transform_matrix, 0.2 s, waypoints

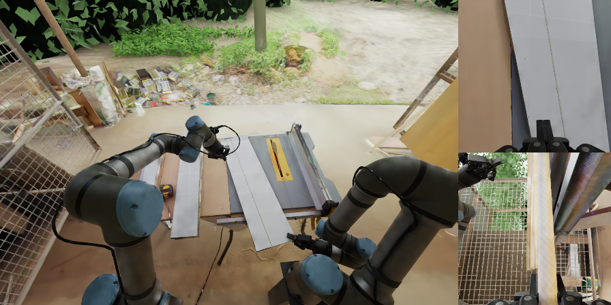R 181 -346 12, 44 90 0, -1 0 -100, 16. L 574 -70 152, 10 -40 -91, 1 -91 40, 1. Camera -97 -63 970, 66 -3 -75, -8 -100 -2
right matrix: 0.900 -0.006 0.437 0.181 -0.437 -0.001 0.900 -0.346 -0.005 -1.000 -0.003 0.012; gripper: 0.016
left matrix: 0.995 0.012 0.096 0.574 0.050 -0.915 -0.401 -0.070 0.083 0.404 -0.911 0.152; gripper: 0.001

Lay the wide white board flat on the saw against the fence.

right matrix: 0.900 -0.002 0.436 0.191 -0.436 -0.003 0.900 -0.347 0.000 -1.000 -0.003 0.049; gripper: 0.000
left matrix: 0.995 0.011 0.096 0.575 0.049 -0.914 -0.402 -0.069 0.084 0.405 -0.911 0.152
